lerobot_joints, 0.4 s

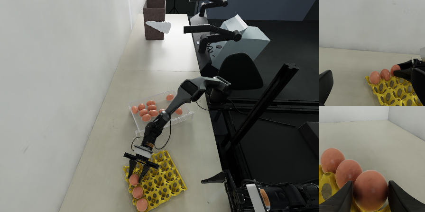R joints 40 153 -111 -62 -37 46, 440 208 64, 29 91 -28, 95 -30 1, 41. L joints 6 1 1 -2 10 -3, 185 309 224, 99 8 -12, 9 -99 5, 98. Camera 330 399 736, 3 -66 -75, -100 -5 0
{"right_j1.pos": 40.3, "right_j2.pos": 152.9, "right_j3.pos": -111.4, "right_j4.pos": -61.6, "right_j5.pos": -36.8, "right_j6.pos": 46.3, "right_grip.pos": 42, "left_j1.pos": 6.1, "left_j2.pos": 1.2, "left_j3.pos": 0.6, "left_j4.pos": -1.6, "left_j5.pos": 9.9, "left_j6.pos": -2.5, "left_grip.pos": 100}

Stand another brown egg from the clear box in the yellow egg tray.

{"right_j1.pos": 40.2, "right_j2.pos": 152.3, "right_j3.pos": -111.4, "right_j4.pos": -62.9, "right_j5.pos": -36.8, "right_j6.pos": 47.7, "right_grip.pos": 56, "left_j1.pos": 6.1, "left_j2.pos": 1.2, "left_j3.pos": 0.6, "left_j4.pos": -1.6, "left_j5.pos": 9.9, "left_j6.pos": -2.5, "left_grip.pos": 100}
